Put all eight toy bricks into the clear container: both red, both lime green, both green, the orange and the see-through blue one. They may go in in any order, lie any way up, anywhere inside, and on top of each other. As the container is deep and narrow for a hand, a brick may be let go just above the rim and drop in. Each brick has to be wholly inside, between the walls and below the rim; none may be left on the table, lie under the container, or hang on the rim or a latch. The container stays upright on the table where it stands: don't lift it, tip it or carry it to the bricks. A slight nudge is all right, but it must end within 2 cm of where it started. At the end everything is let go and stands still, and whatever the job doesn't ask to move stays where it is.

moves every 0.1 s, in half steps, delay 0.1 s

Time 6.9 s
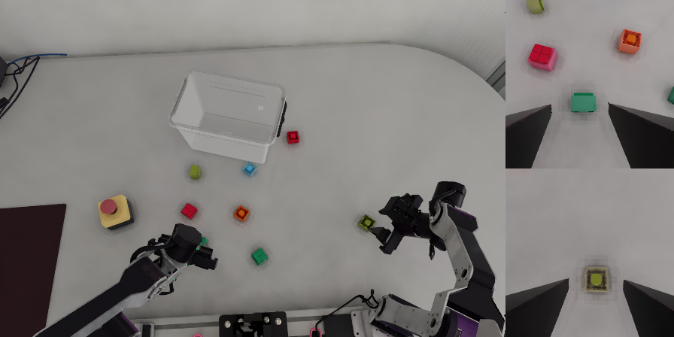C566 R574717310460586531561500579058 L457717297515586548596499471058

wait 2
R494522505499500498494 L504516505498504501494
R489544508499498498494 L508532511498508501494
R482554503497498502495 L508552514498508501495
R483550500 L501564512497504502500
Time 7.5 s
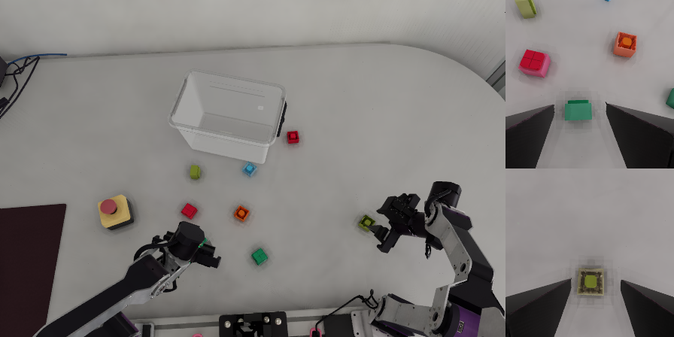C566 R573723312462586532561497579052 L460720300518585549595499467052

R484538499 L495556504495502504500
R487528500 L493540500494500505500
R492516499497500500460 L494522499497500502460
R495508496497500500460 L496512498497500500460
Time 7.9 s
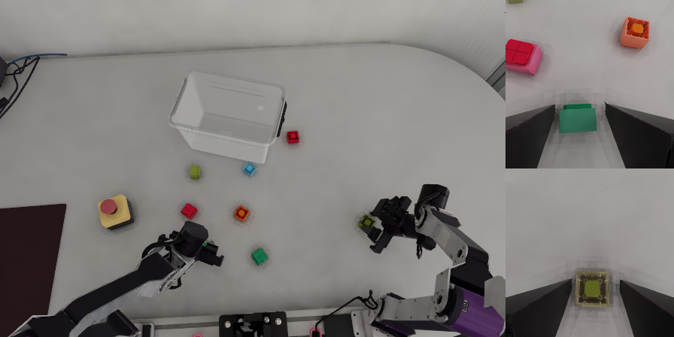C566 R572728313461587532561499579037 L461727302517586548594500467037

R498498497498500501471 L495502496497500500471
R499494496498500501478 L494498495498500501477
R504476495498500501478 L492480489498500501477
R508462491498500501478 L492464486498500501477
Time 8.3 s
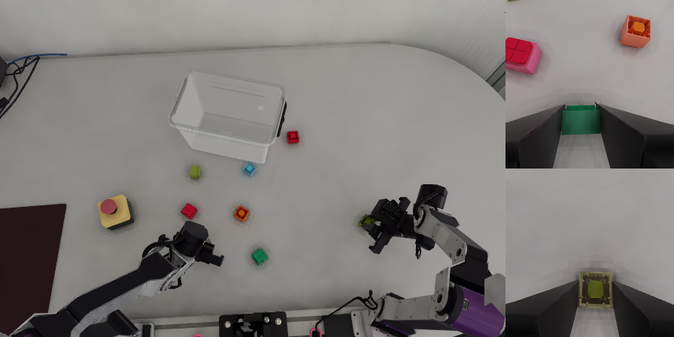C566 R571728311460587529561501579031 L459727300516587546594500467031

R520432493 L493432483
R524414489 L496410481
R519436499506502498490 L501432492508502494490
R509470506506502498490 L505464504508502494490
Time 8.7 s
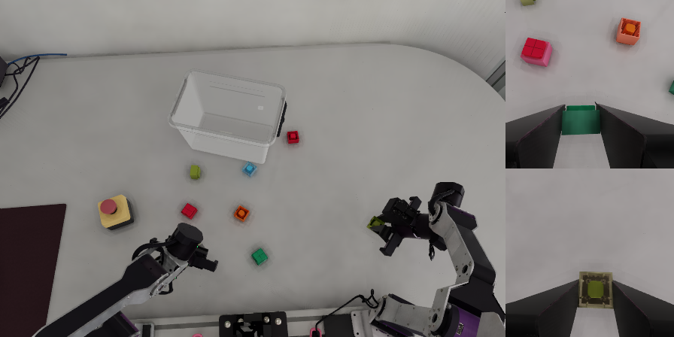C566 R575715309461587530561500579031 L458715297517587546594499467031

R500492503 L500492500
hold
hold
hold
hold
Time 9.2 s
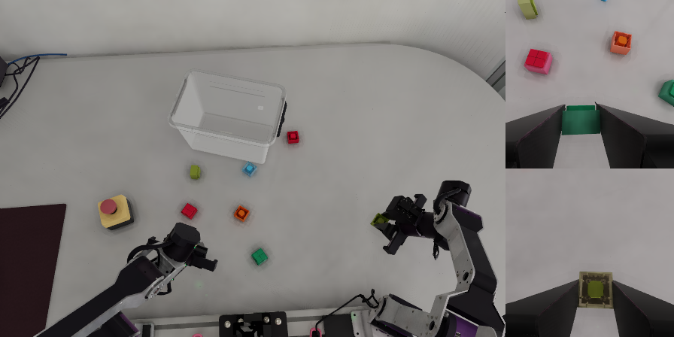C566 R575715309461587530561499579031 L458714297518587547594499467031

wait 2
R487474510501498502490 L501482514
R475448521 L502462526
R465432533506494501490 L507446540
R460426540508492501490 L508444544503498498490
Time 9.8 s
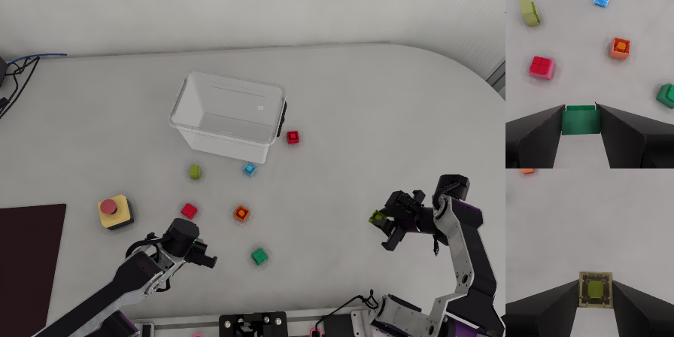C566 R572709311460587529561501580031 L458710299517587547594500466031

R454430542507490502490 L506448548
R450432544507490502490 L506450548
R450440544507492502490 L506454548502498499490
R449448542506492501490 L506458548
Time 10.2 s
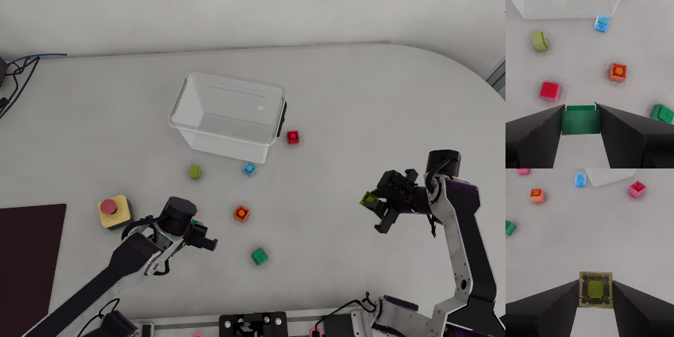C566 R562694320456584532557498582031 L460699308517586548594500466031

R463466530503494500490 L503472535
R461468531504494502490 L503472538500500497490
R455464536504494502490 L503466545
R448462544504492502490 L504460556503500498490
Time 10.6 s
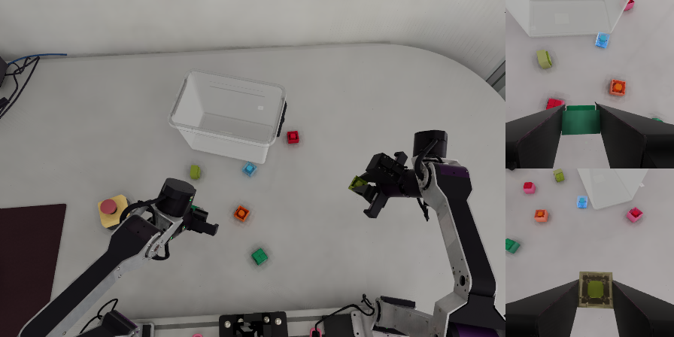C566 R554687327453582532554497584031 L461693315518585549594500465031

R446464545504492502490 L506462558
R446470545503492500490 L506466558
R444472546504492502490 L505466561
R444474546504492502490 L506470562502498499490
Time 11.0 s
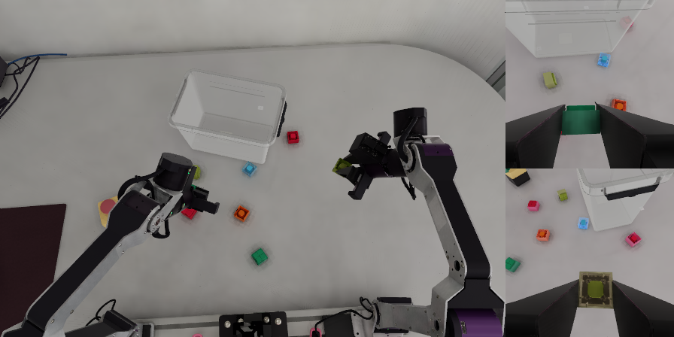C566 R545681334451581532550496586031 L462686324519585550594500465031

R444476549504492502490 L505472564
R442480550504494502490 L505474564500500497490
R442484550504494502490 L506476565
R441488551506492501490 L504480566502500499490
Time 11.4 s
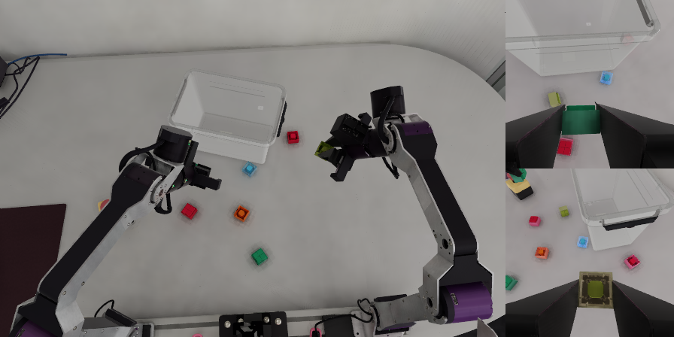C566 R533675343447579531546496589031 L463679336519584551594499465031

R439488552506494501490 L504482566
R439492552504494502490 L504486569502500499490
R439494552504492502490 L505488571
R440500554504494502490 L504492569500500497490
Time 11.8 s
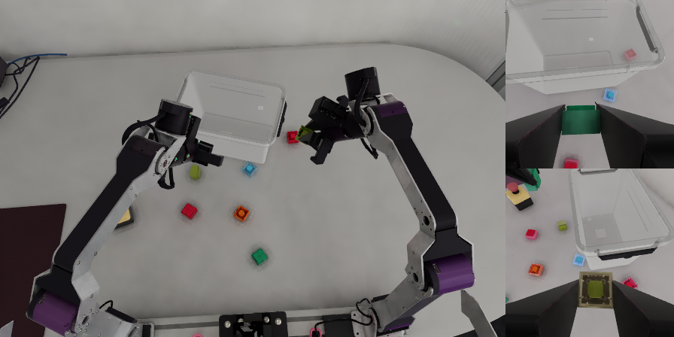C566 R522673352444577531542494591031 L464675348520583552593500464031

R438504554504494502490 L504496569
R438508554504494502490 L505500571502500499490
R438510554504494502490 L505504571
R439514552506494501490 L505508571500500497490
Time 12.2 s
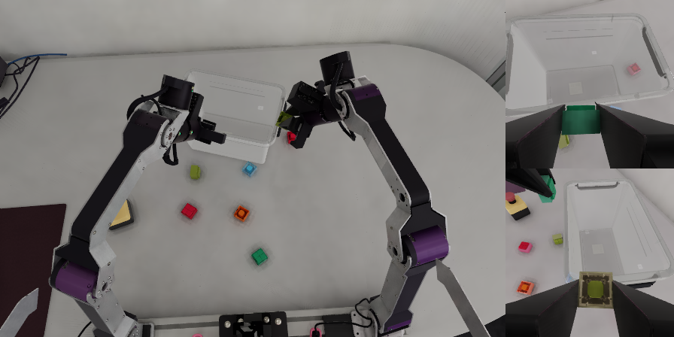C566 R510673362441575531538492592031 L466674361521582553593500464031

R442518550504496502490 L503512568
R461516534 L500512547
R469516528503498500490 L501516542500500500490
R471514529 L501516542
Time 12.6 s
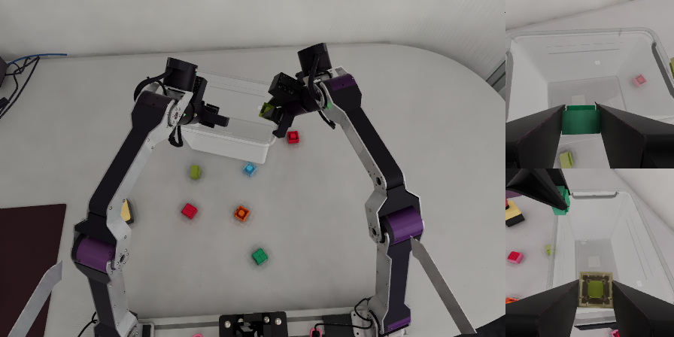C566 R502676369440574530536491593031 L467675370521582553593499464031

R469512528503498500490 L499514543
R472516523503496500490 L499516536500500497490
R480514517 L499514528
R485512513500500500528 L497510522502500499527
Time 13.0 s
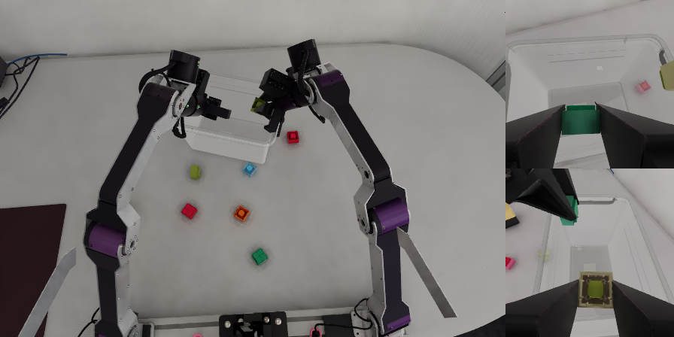C566 R497677373438573531534489593031 L468677376522581554593499464031

R487510510500500500528 L498508521502500499527
R487510510500498500521 L497508520500500500521
R487510510 L497510520
R487510510 L496512518
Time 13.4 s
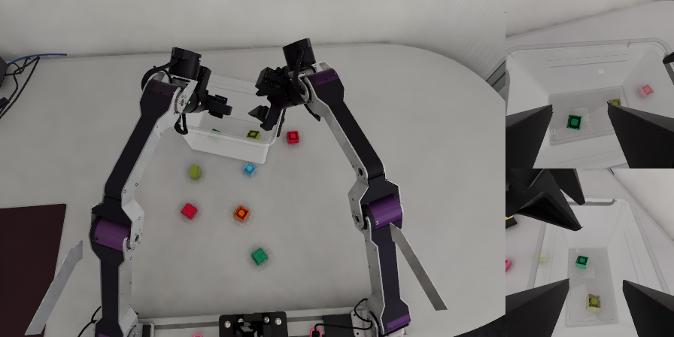C566 R495678375438572531534489593057 L468678379522581554593499464057

R489510508 L496510515
R491508504 L496508511
R497506502 L495504506
L495502504
